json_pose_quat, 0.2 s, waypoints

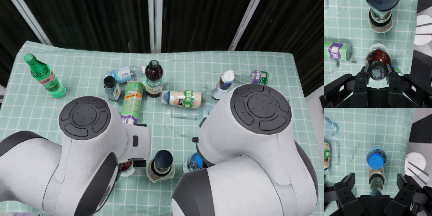R 325 -104 267, 0 0 -100, -100 -5 0, 76. L 320 111 207, 0 -1 -100, -100 -5 0, 28. Camera 218 15 844, 37 -2 -93, 4 -100 4
{"right": {"position": [0.325, -0.104, 0.267], "rotation": [0.001, -0.725, 0.688, -0.002], "gripper": 0.076}, "left": {"position": [0.320, 0.111, 0.207], "rotation": [0.004, 0.724, -0.690, 0.002], "gripper": 0.028}}

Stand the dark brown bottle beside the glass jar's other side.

{"left": {"position": [0.315, 0.101, 0.194], "rotation": [0.002, 0.726, -0.688, 0.003], "gripper": 0.000}}
